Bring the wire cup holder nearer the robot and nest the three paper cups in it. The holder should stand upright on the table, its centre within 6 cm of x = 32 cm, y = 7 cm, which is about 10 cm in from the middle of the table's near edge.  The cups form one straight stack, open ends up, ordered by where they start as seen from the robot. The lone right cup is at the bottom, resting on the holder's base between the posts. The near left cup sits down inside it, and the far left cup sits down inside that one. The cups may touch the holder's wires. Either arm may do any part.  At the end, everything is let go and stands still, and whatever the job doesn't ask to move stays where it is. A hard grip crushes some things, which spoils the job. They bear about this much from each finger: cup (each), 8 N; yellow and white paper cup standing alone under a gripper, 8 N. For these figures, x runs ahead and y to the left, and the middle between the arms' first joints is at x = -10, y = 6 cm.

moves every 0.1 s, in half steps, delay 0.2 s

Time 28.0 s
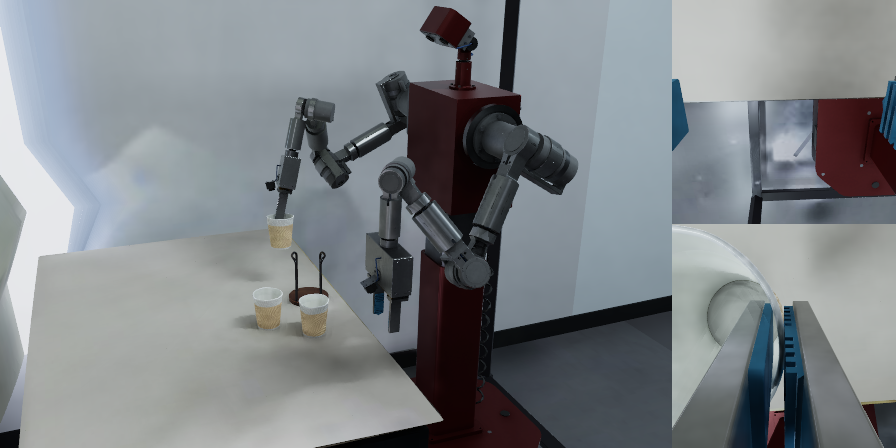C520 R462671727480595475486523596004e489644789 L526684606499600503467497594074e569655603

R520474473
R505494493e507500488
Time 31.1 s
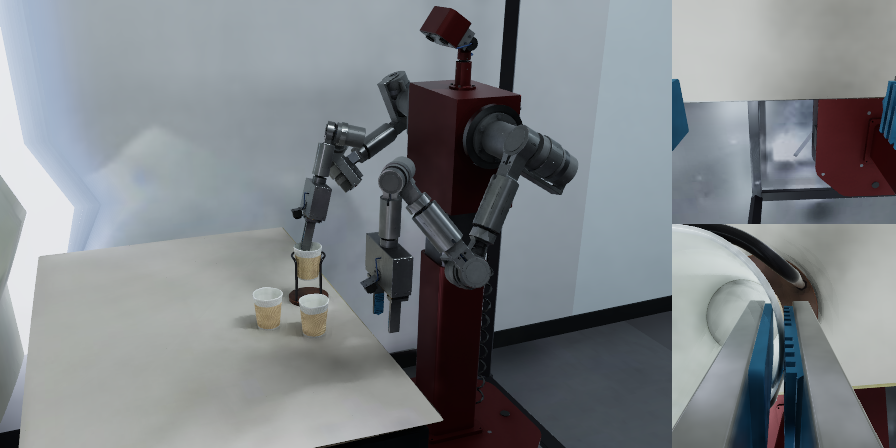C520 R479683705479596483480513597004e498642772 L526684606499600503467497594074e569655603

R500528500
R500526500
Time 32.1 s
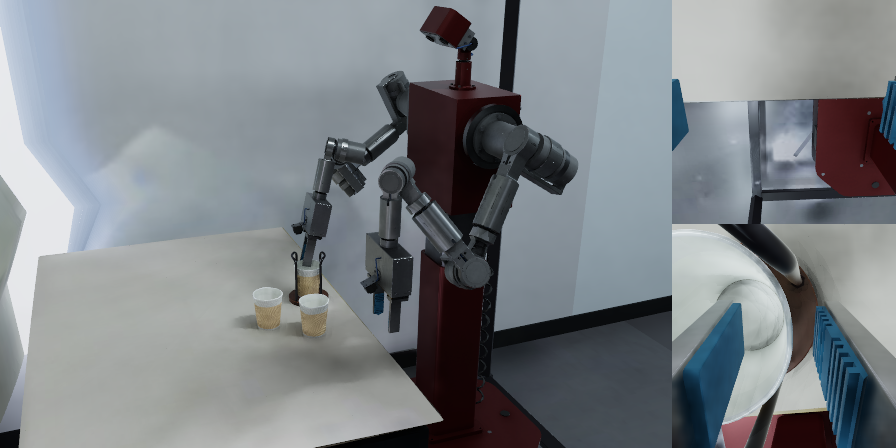C520 R480693704479597485480511597028e500646774 L526684606499600503467497594074e569655603

R499482502
R501464503
R495444513
R492430523
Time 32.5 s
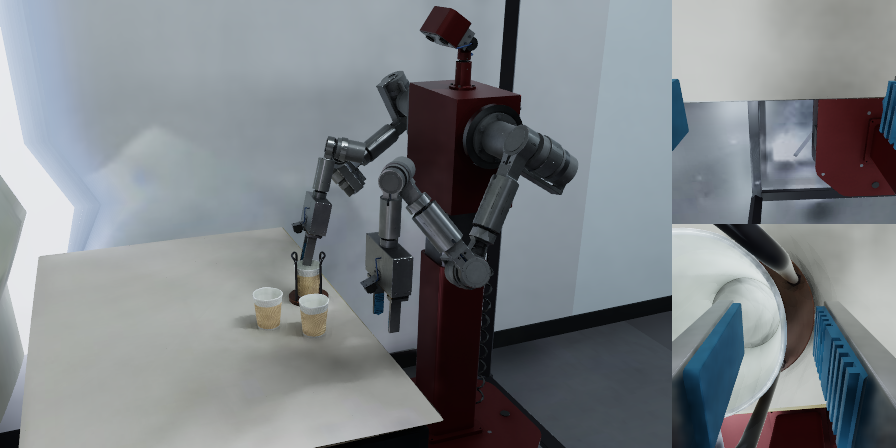C520 R480691705479597485480510597028e499645773 L526684606499600503467497594074e569655603

R483432547
R475436568
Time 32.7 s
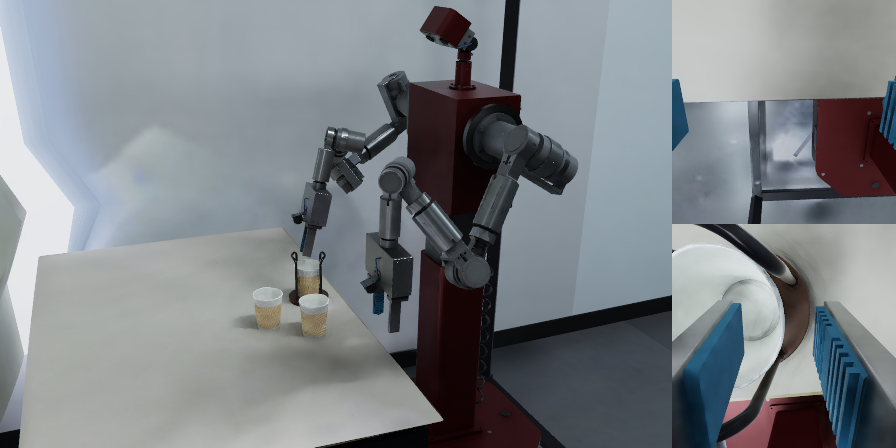C520 R479685706479597485479511597028e498643773 L526684606499600503467497594074e569655603

R471440574
R470440576
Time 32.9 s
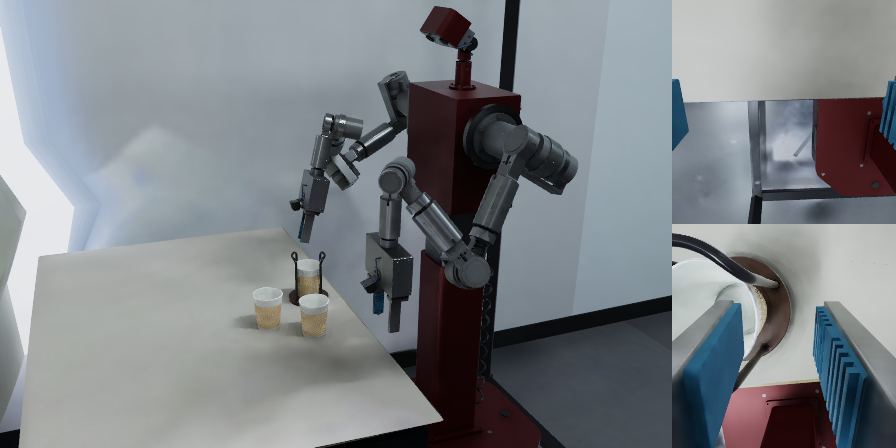C520 R477677712479597485479511597028e495640775 L526684606499600503467497594074e569655603

R470442576499500502540
R469440578498500506540
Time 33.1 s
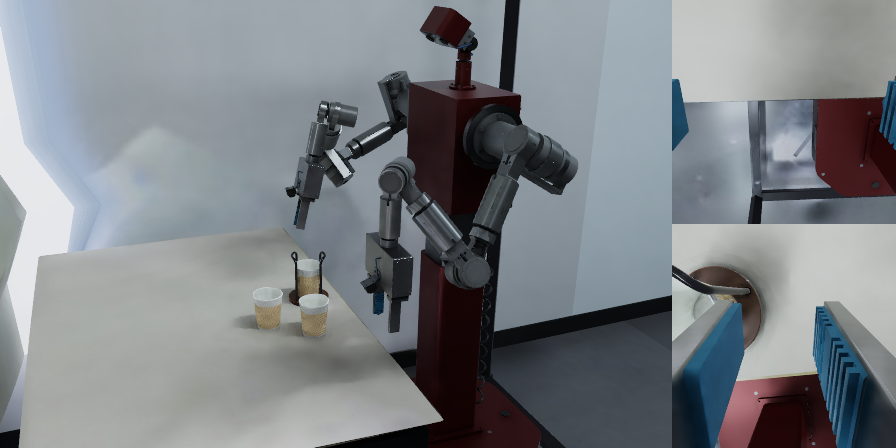C520 R474671720479597485479511597028e491639779 L526684606499600503467497594074e569655603

R473448567499502508523
R477456556499502508507
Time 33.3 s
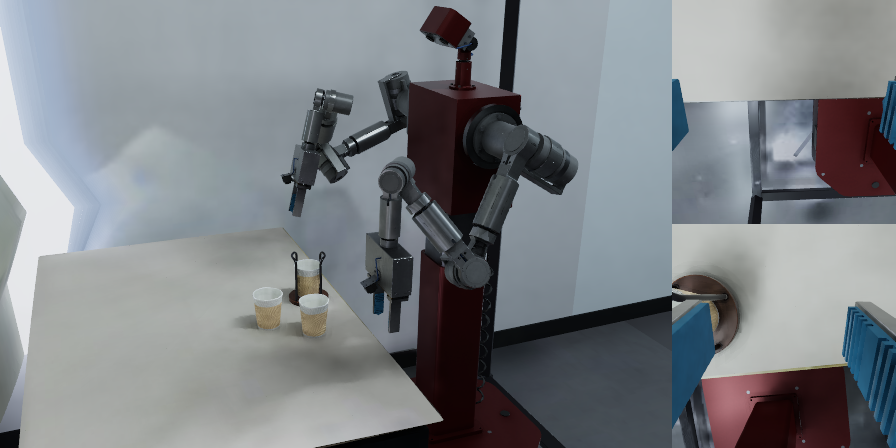C520 R471664729478596484479511597059e488637783 L526684606499600503467497594074e569655603

R489476530
R497494509
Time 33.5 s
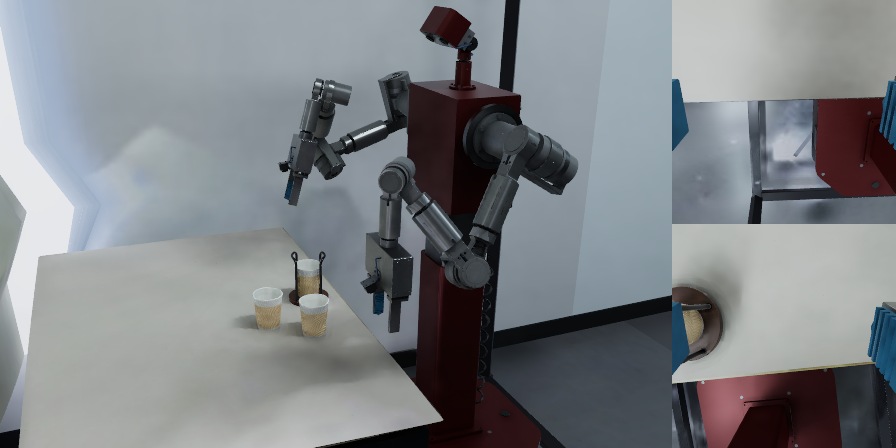C520 R468659736475596484479511597073e486636786 L526684606499600503467497594074e569655603

hold
hold
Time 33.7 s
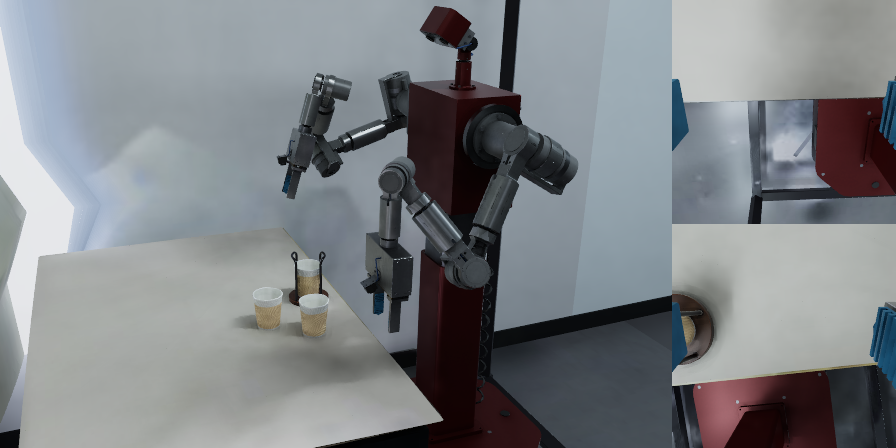C520 R467657738474595484480511597074e485635788 L526684606499600503467497594074e569655603

L482502515503504503500e493500506
L432508552511516510500e477496521
L380512595520528520500e458492538
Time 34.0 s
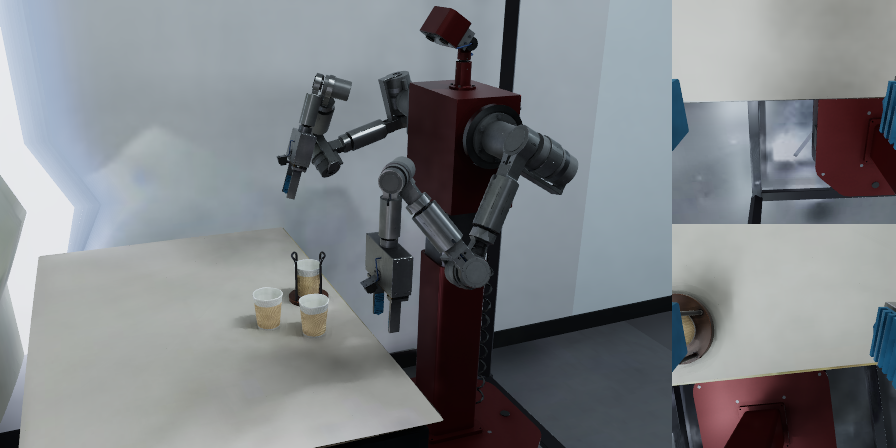C520 R467657738474595484480511597074e485635788 L526685607498600503467497594074e569655604

L352506625522534527500e447488551
L354498632519536530500e448484555
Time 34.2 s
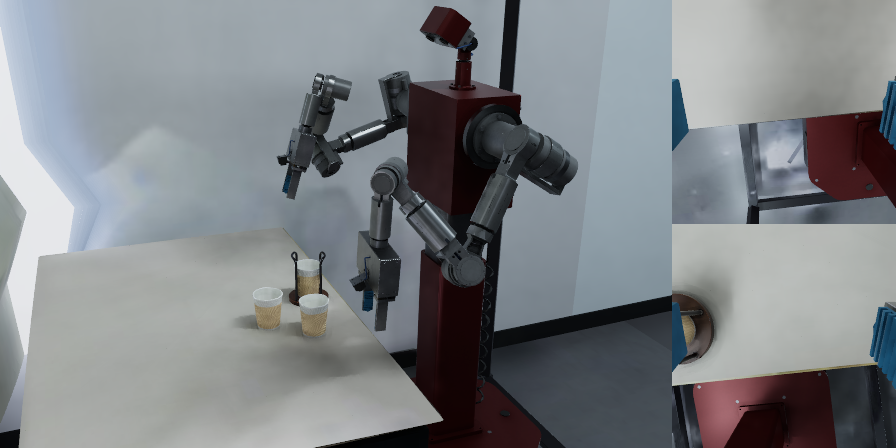C520 R467657738474595484480511597074e485635788 L516686614493599509475490596074e566654606

L381492614514530526500e458484546
L426492573509518516500e472488530
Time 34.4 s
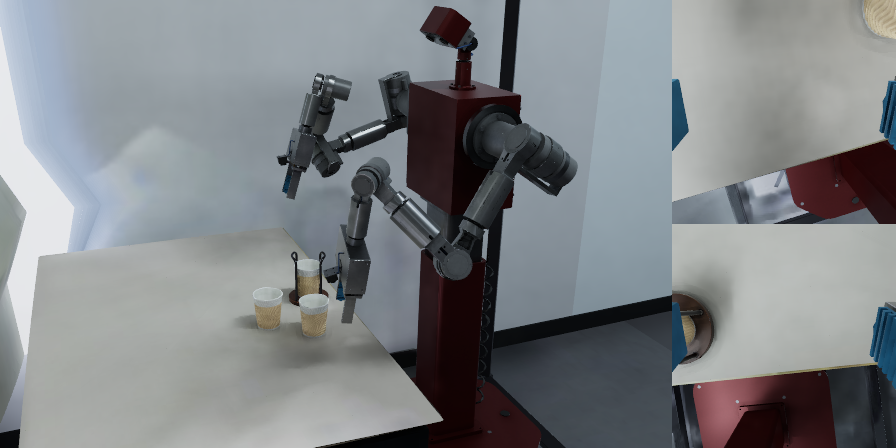C520 R467657738474595484480511597074e485635788 L500687627485597518490480597074e560653612

L472496530504506506500e489494513
L495498507
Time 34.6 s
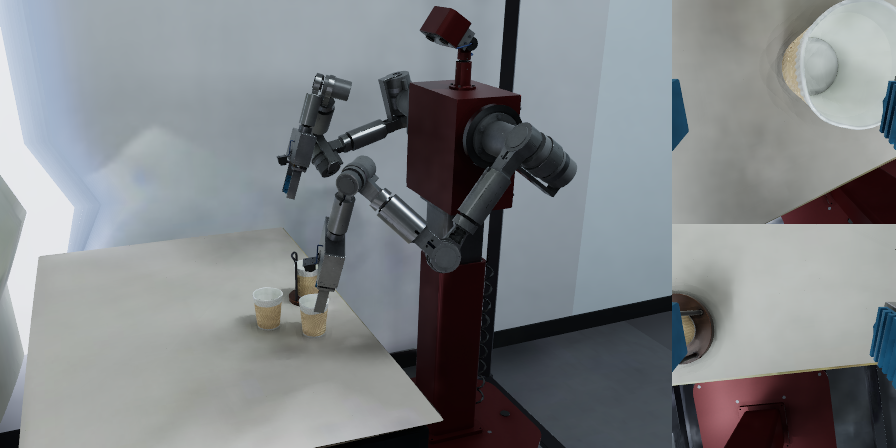C520 R467657738474595484480511597074e485635788 L489686639479594525502475597074e556651616

hold
hold
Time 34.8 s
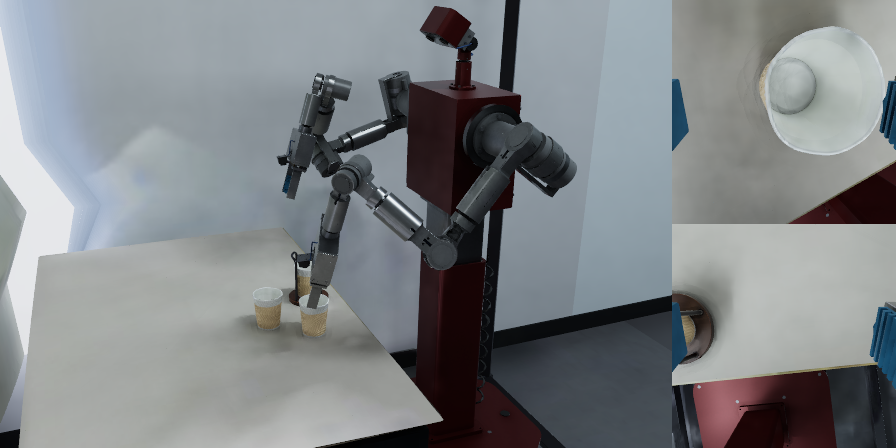C520 R467657738474595484480511597074e485635788 L487685641477594526504474596074e555651617

hold
L499514502500500500460
L497524501500500500460
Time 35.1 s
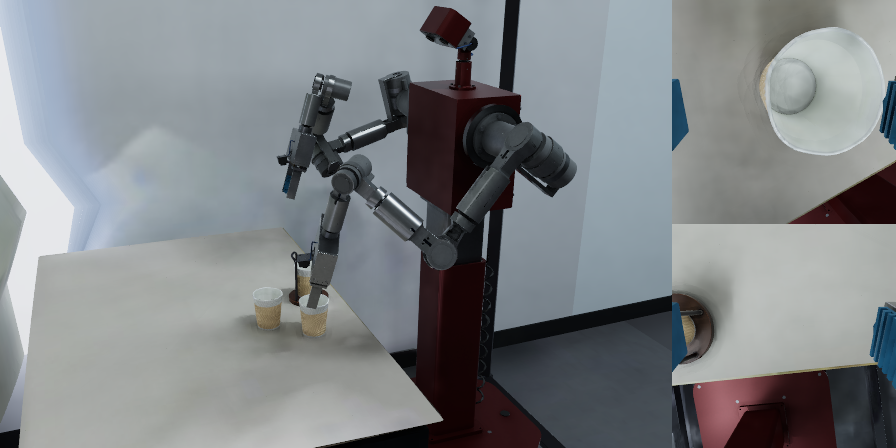C520 R467657738474595484480511597074e485635788 L487685641477594526504474596074e555651617

L499528502500500500476
L499528502500500500489
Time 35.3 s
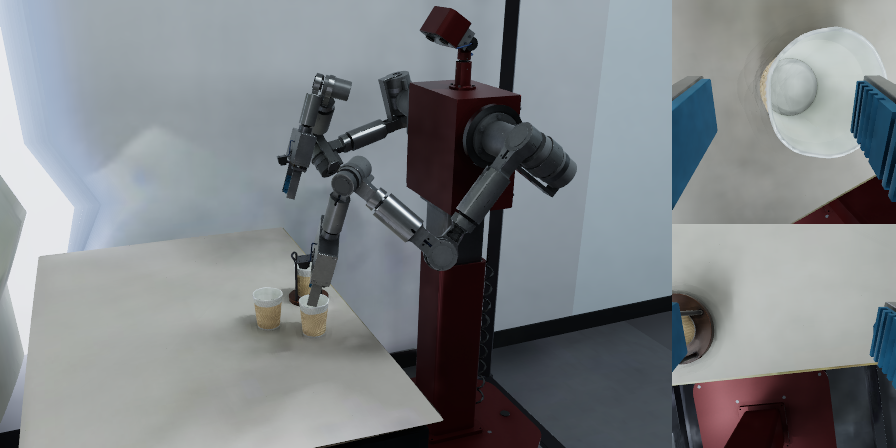C520 R467657738474595484480511597074e485635788 L487687641477594526504474596045e556651618

L499520502500500500495
L499518502
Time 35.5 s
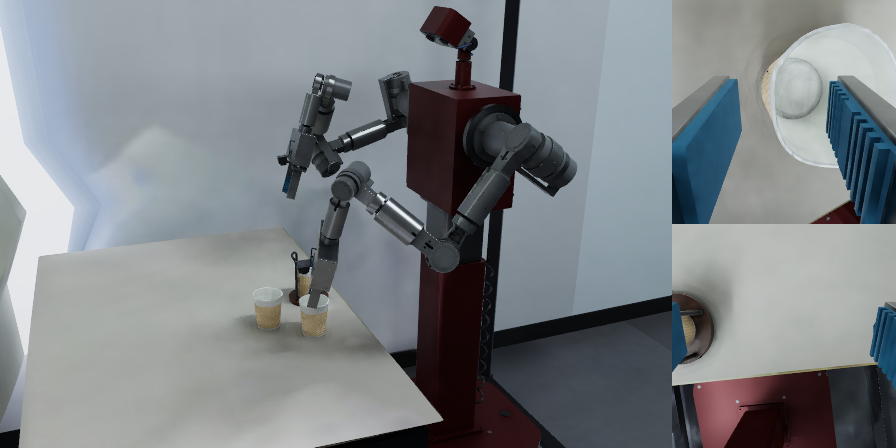C520 R467657738474595484480511597074e485635788 L486690641477594526503474596031e557653618

L499524502
L499528502
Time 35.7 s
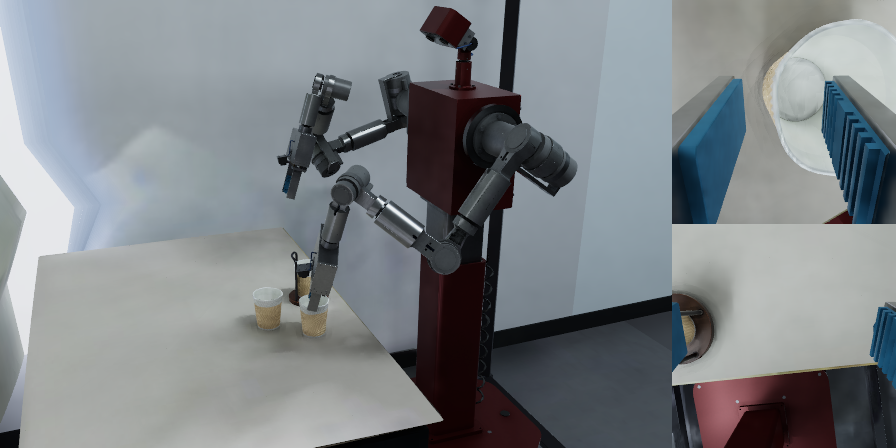C520 R467657738474595484480511597074e485635788 L486692642477594526503474596029e558654618

L499528502
L499518502
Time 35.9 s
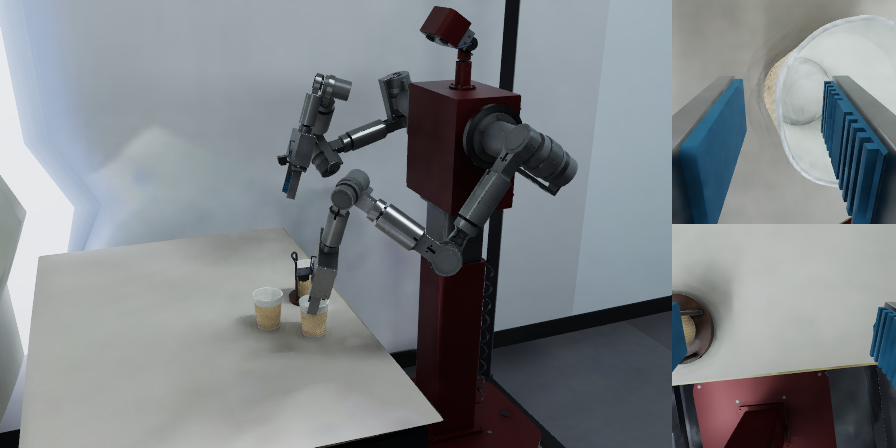C520 R467657738474595484480511597074e485635788 L486695642477594526503474596029e558655618

L500506500500502500478
L500502500500502500478
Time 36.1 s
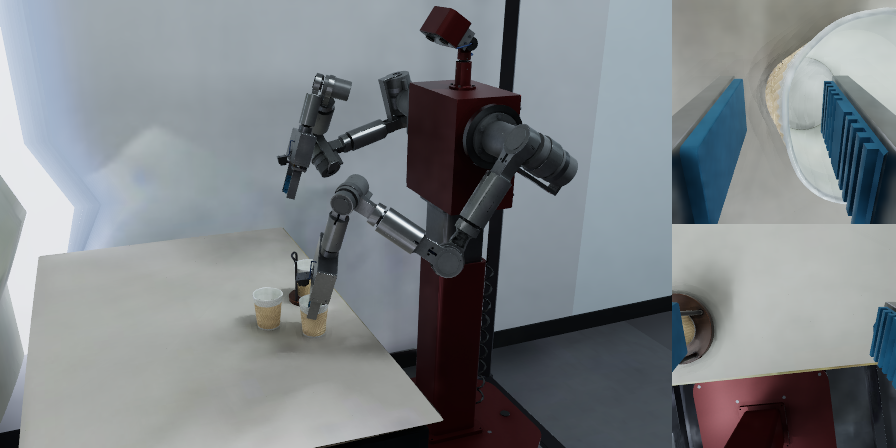C520 R467657738474595484480511597074e485635788 L486697642477594526503474596029e559656619

L500500500500500500493
hold
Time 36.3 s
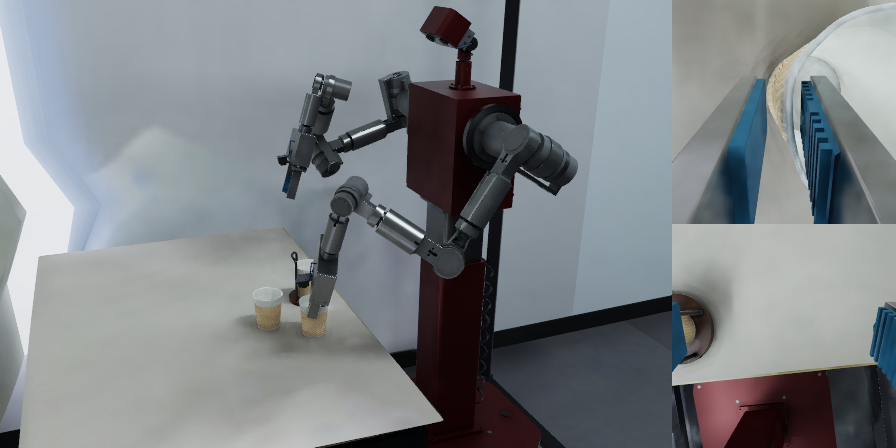C520 R467657738474595484480511597074e485635788 L486698642477594526504474596009e559656619

hold
hold
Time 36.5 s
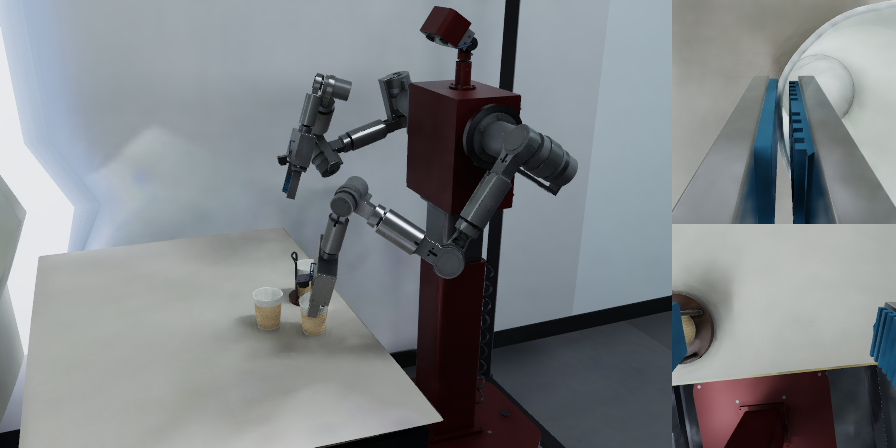C520 R467657738474595484480511597074e485635788 L486698642478594526504474596004e559656618

hold
L500482500
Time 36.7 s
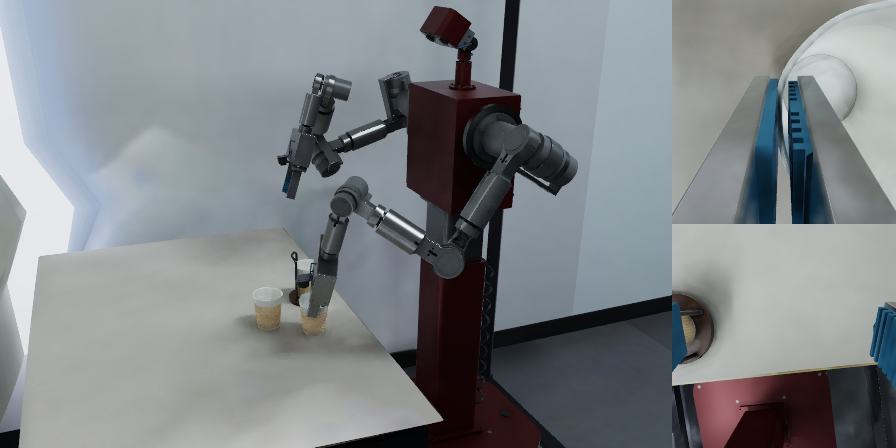C520 R467657738474595484480511597074e485635788 L486698642478594526504474596004e559656618

L499462502
L496444522497500501500
L496434541
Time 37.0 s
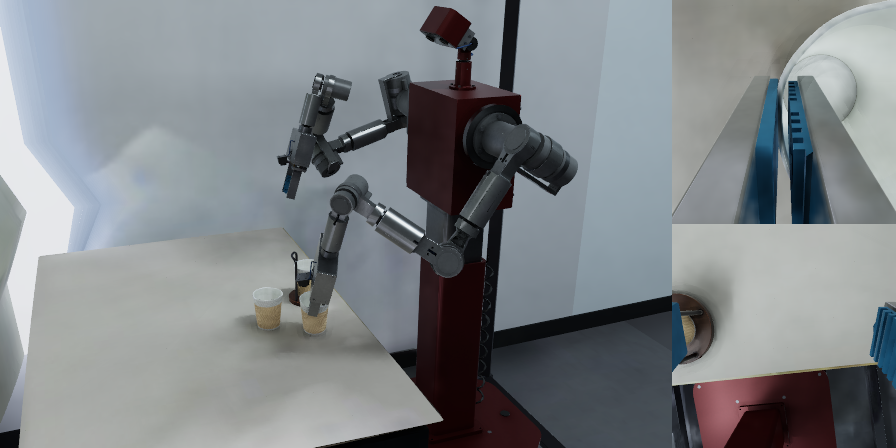C520 R467657738474595484480511597074e485635788 L486696642478594526504474597004e558655619

L494426557497498501500
L492422567496498501500
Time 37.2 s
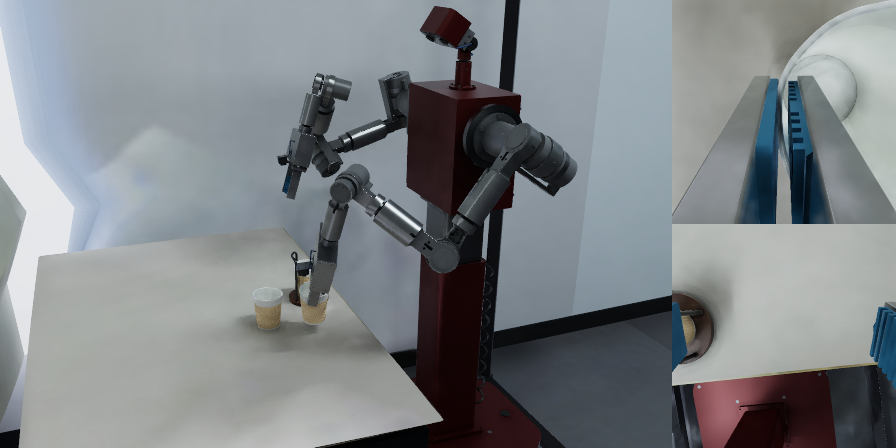C520 R467657738474595484480511597074e485635788 L486689644478594525503475597004e556652620

L491420571
L491418571496500501500
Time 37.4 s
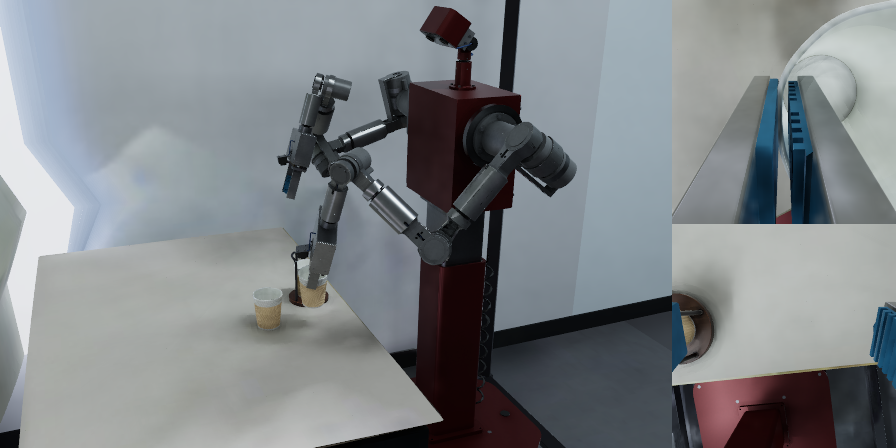C520 R467657738474595484480511597074e485635788 L485681651477594524502476597004e551649624

L494430564e463442519
L493440553497500501500e471442504
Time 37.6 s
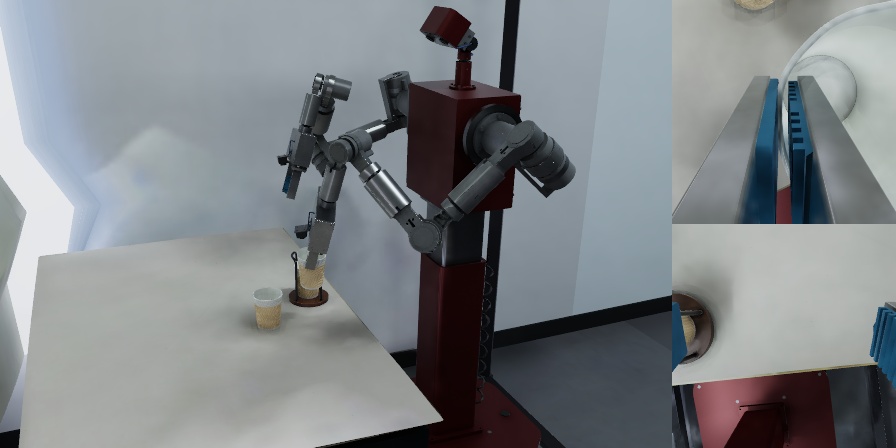C520 R467657738474595484480511597074e485635788 L484672659477595523502477597004e546643628

L499470527
L499490508
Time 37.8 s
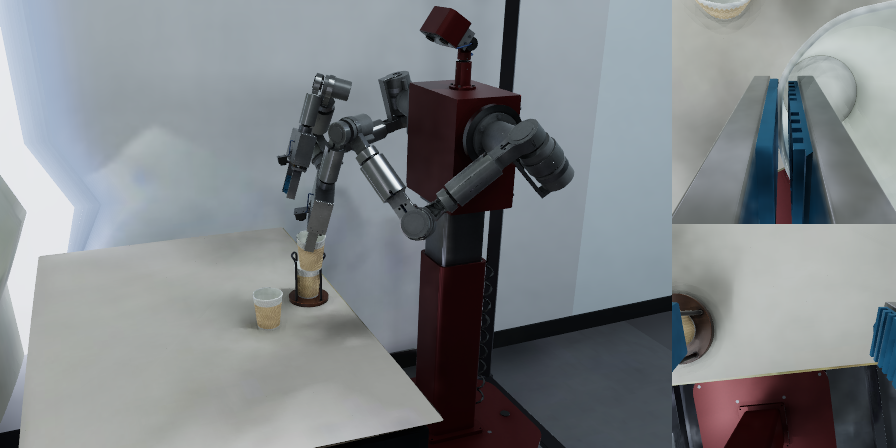C520 R467657738474595484480511597074e485635788 L484665665477595521502478598003e542638631

hold
hold
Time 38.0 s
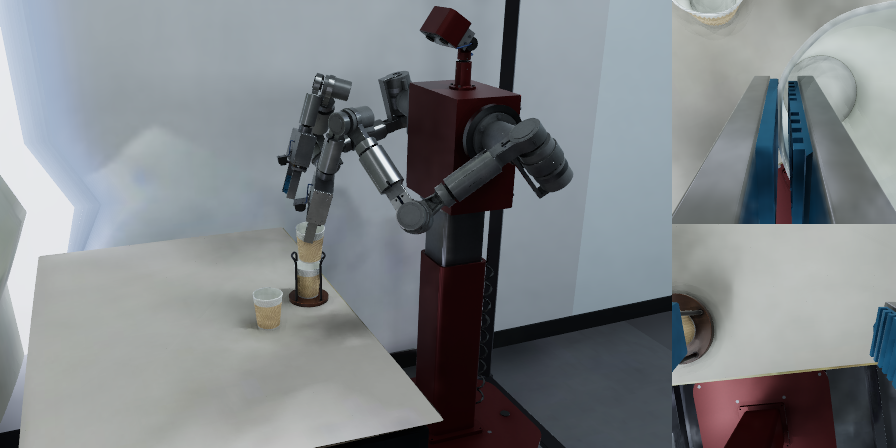C520 R467657738474595484480511597074e485635788 L483662668476595521503479598003e541635631

hold
L496500516e496492505
L492496550496502499500e486472516
L491496584492502497500e477452528
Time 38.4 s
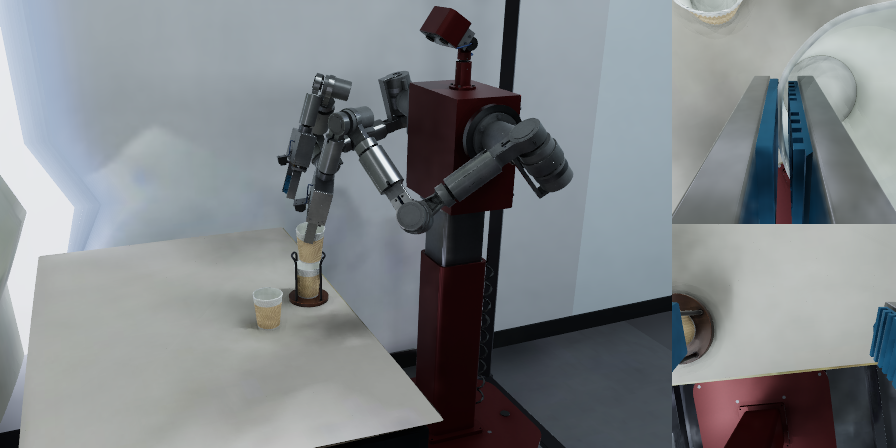C520 R467657738474595484480511597074e485635788 L483663668477595521502479598003e541634632

L493498595490502498500e474442535
L495502577490498498500e482448532
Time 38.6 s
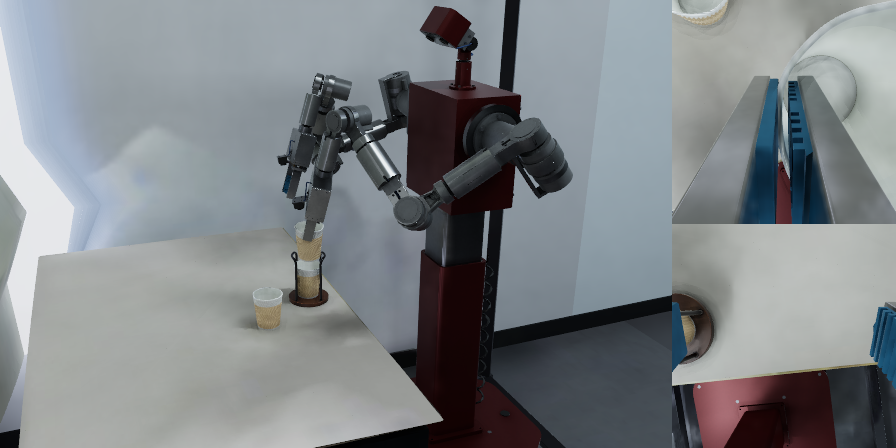C520 R467657738474595484480511597074e485635788 L482663675478596519502481598003e539631633

L497502548494498500500e487464523
L498502518e497486508
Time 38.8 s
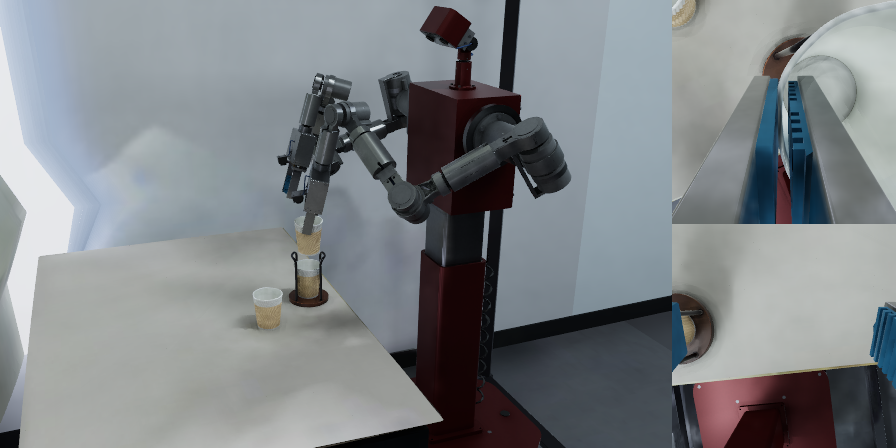C520 R467657738474595484480511597074e485635788 L482663684479596515502485599003e537625637

hold
hold
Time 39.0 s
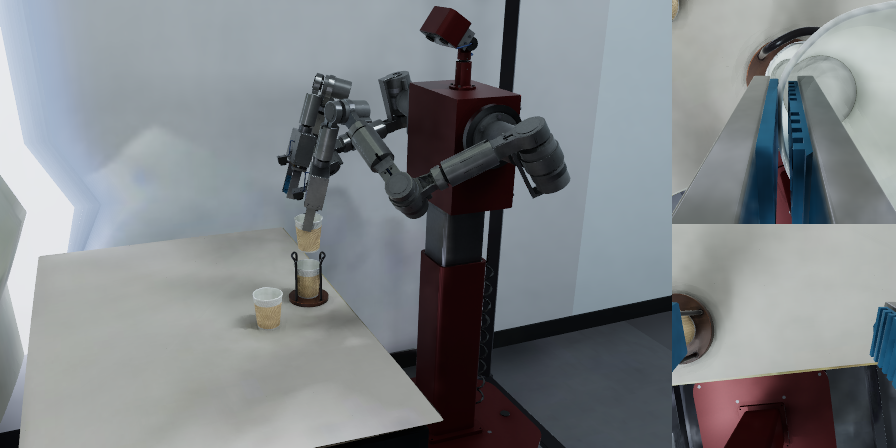C520 R467657738474595484480511597074e485635788 L482663689478597514502486599003e536622639

hold
hold
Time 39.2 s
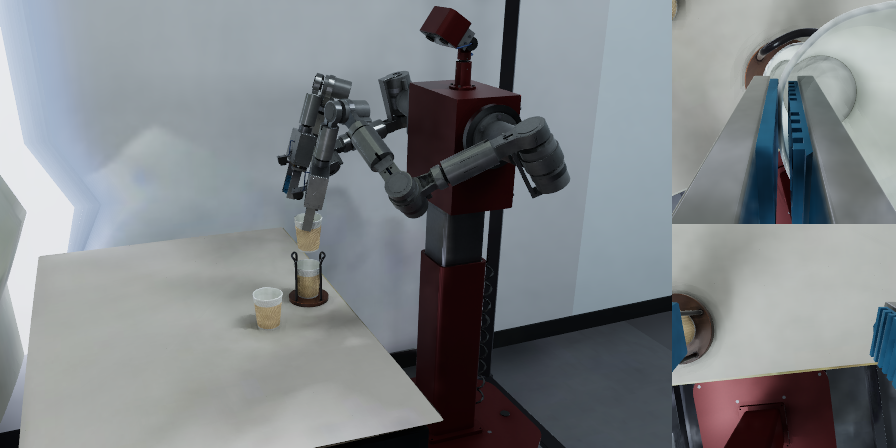C520 R467657738474595484480511597074e485635788 L481663689478597514502486599003e536622639

L500512500
L500524500
L498528499498500499500
L498528499
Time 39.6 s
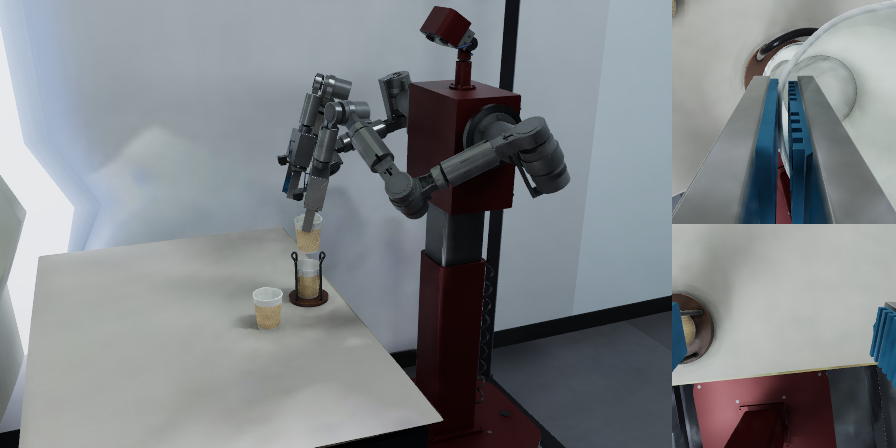C520 R467657738474595484480511597074e485635788 L481664689478597514502486599003e536622639

L500528500
L499524502
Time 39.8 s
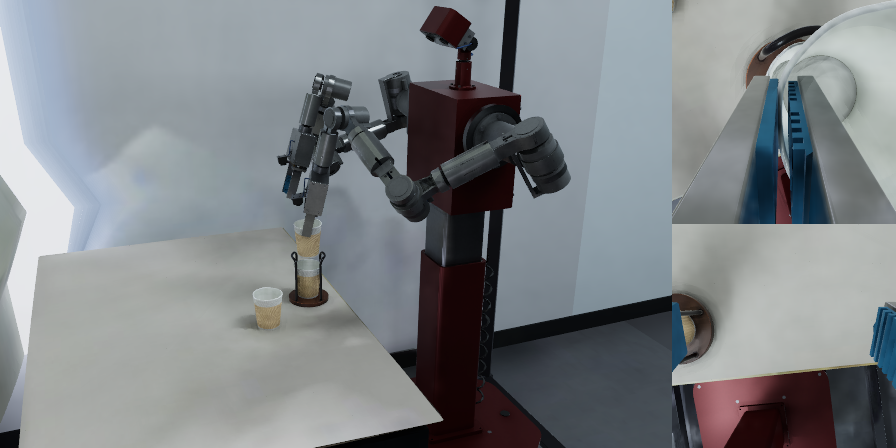C520 R467657738474595484480511597074e485635788 L481667689479597513501487599003e536624639

L499524502498500499500
L500526500
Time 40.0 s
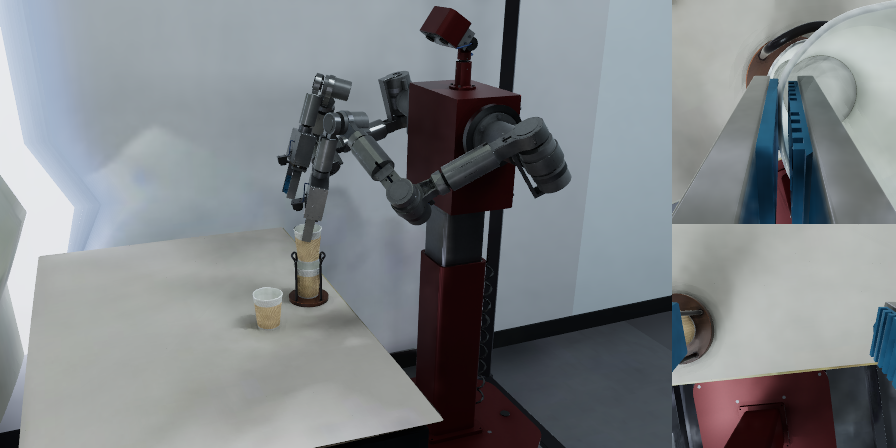C520 R467657738474595484480511597074e485635788 L481670689479597513501487599003e537626639

L500528500
L500528500
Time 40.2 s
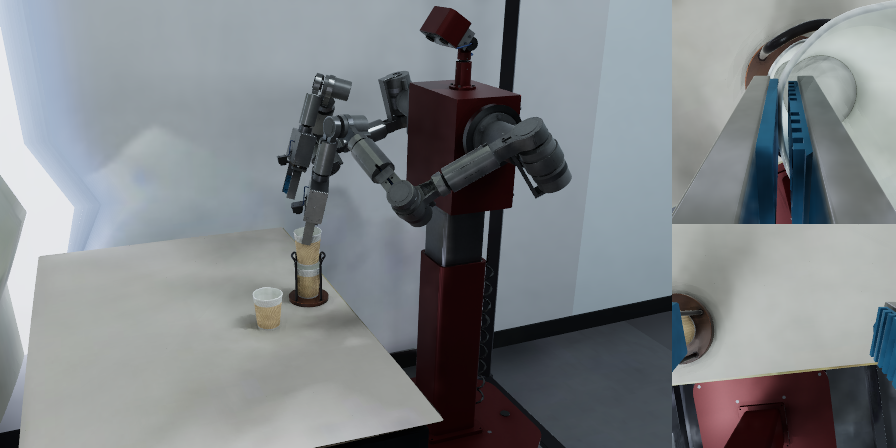C520 R467657738474595484480511597074e485635788 L481673689479597512501488599003e537627639

L500528500498502499500
L500524500
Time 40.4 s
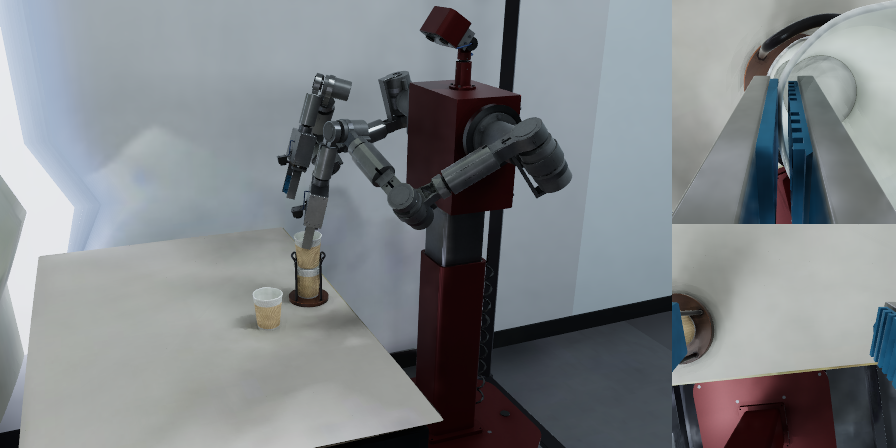C520 R467657738474595484480511597074e485635788 L481676689479597512501488599003e537629639

L500524500
L500526500
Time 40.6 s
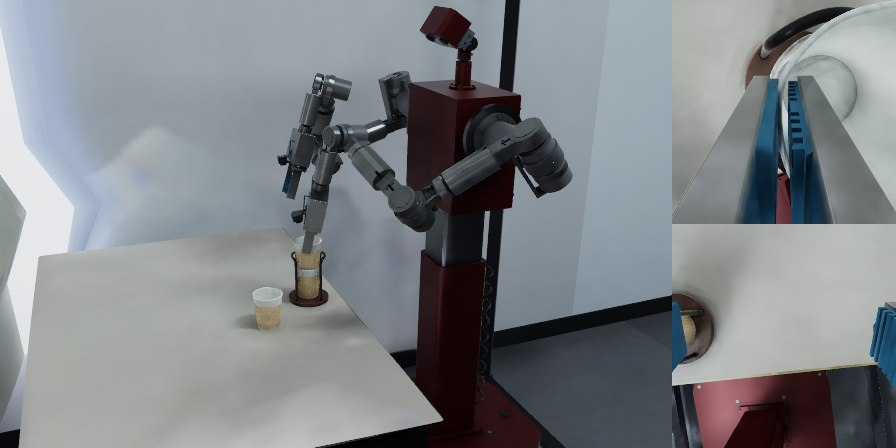C520 R467657738474595484480511597074e485635788 L481679689479597512502488599003e538630639

L500528500
L500528500
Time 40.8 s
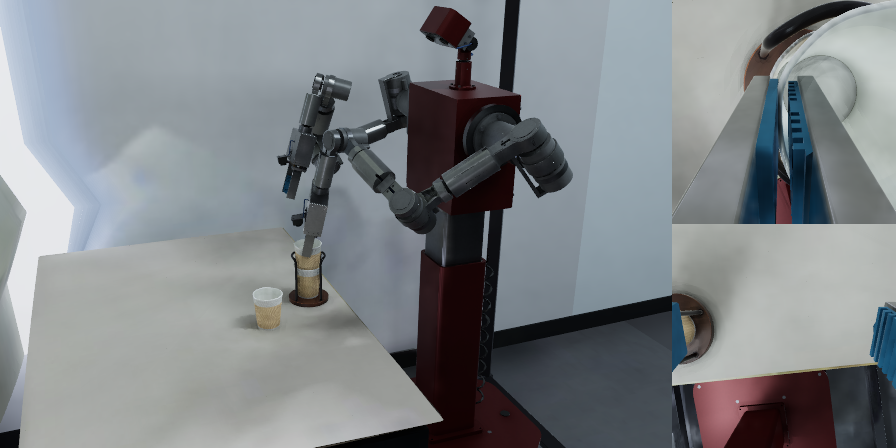C520 R467657738474595484480511597074e485635788 L481681689479597512502488599003e538631639

L500528500
L500526500e509522512
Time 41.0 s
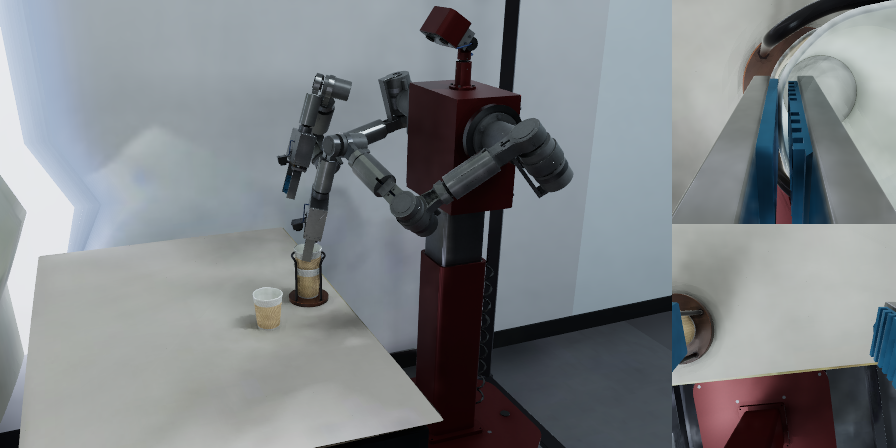C520 R467657738474595484480511597074e485635788 L481684689479597512502488599003e539633638

L500514500498500499525e506516513
L500502500498500499525
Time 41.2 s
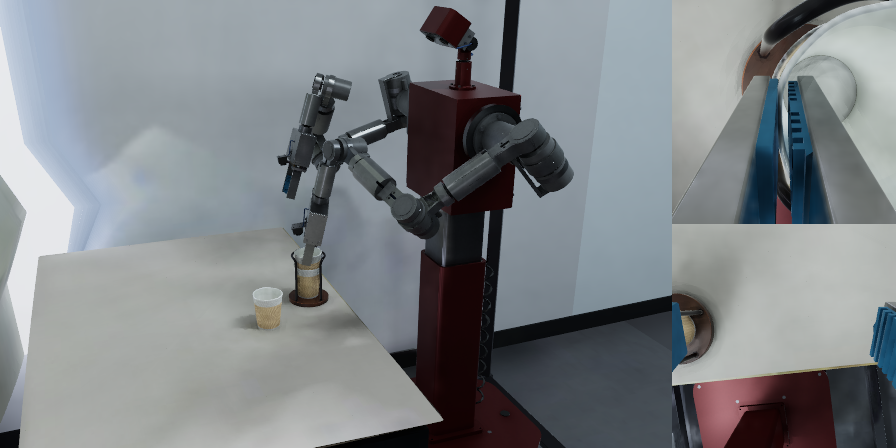C520 R467657738474595484480511597074e485635788 L481687689479597512502489599003e540635639

L500500500500500500507
hold
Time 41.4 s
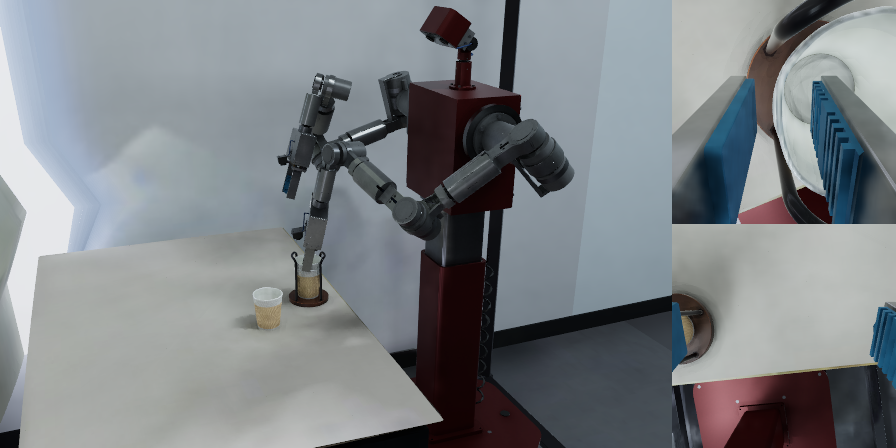C520 R467657738474595484480511597074e485635788 L481689689480597511501489599024e540636640

hold
hold
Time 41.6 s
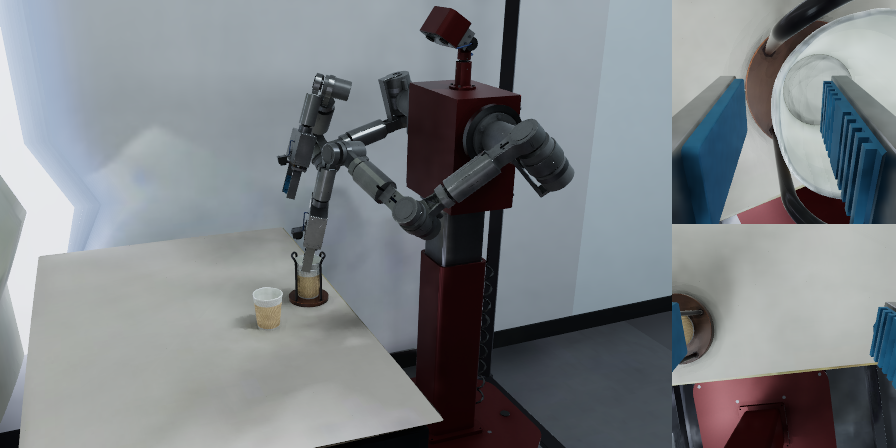C520 R467657738474595484480511597074e485635788 L481689689480597511501489599028e540636640

L501486498
L501472498
L495456490
L493444485
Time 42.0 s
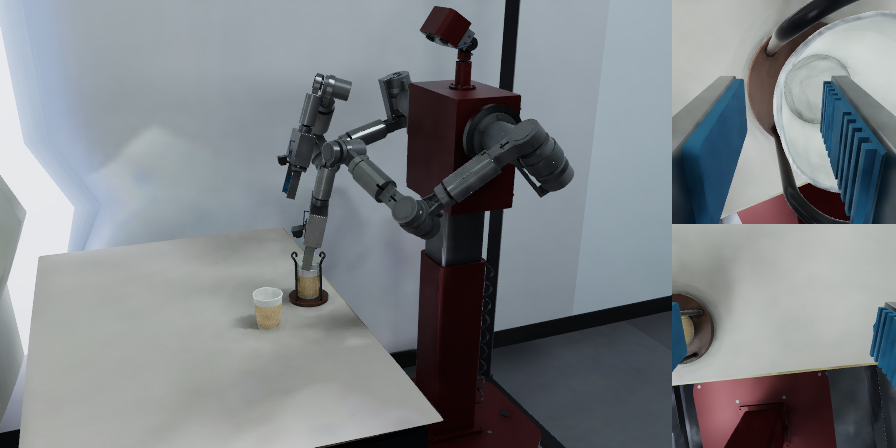C520 R467657738474595484480511597074e485635788 L481687688480597510502490599028e540635640

L486450474
L483460466
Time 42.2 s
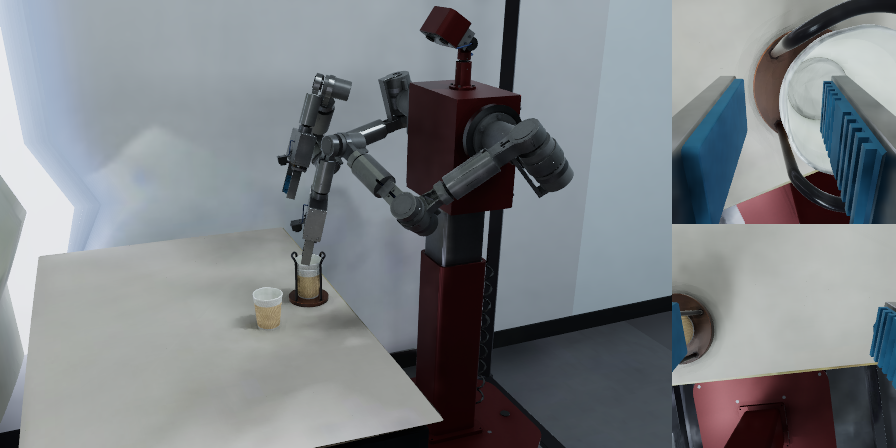C520 R467657738474595484480511597074e485635788 L481682687480597510501490599028e539632639

L490478481
L498496495
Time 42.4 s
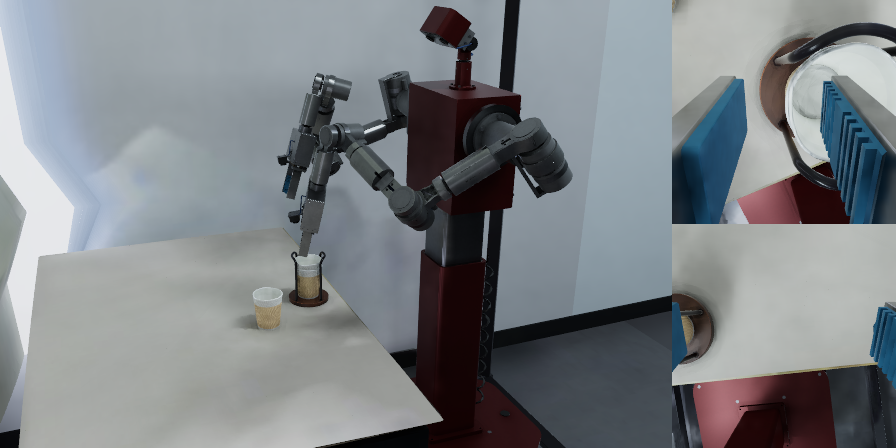C520 R467657738474595484480511597074e485635788 L479676685479597511502489599028e538629638

hold
hold
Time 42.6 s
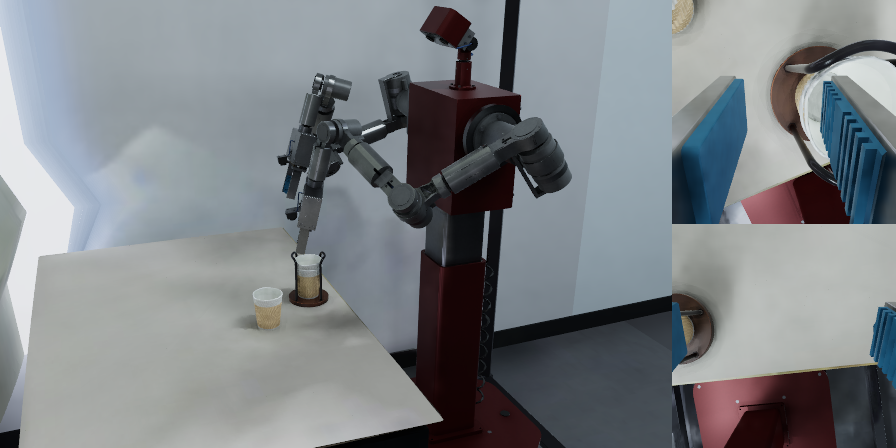C520 R467657738474595484480511597074e485635788 L478674683479597511502489599028e537628637

L488508485503500499500e502498490
L459528442510496497500e505498463
L431546392515490499500e508498437
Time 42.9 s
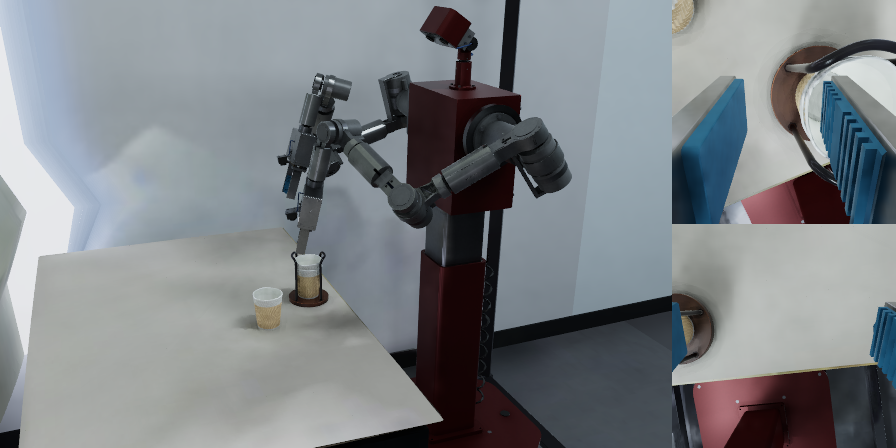C520 R467657738474595484480511597074e485635788 L478675682479597512502489599028e537628636

L418548357518484504500e515496425
L429540357517482506500e516494433
